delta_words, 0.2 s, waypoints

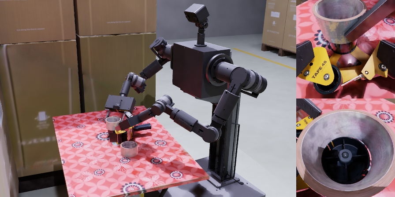R -188 767 1714, -26 64 -72, -93 2 36, 85. L -129 763 1661, -57 56 60, 71 -4 71, 86. Base. Camera 847, 0 34 94, 100 0 0

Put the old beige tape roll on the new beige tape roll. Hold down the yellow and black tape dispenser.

R left 2 up 11 close 41 L right 0 tipaway 0 B500500500
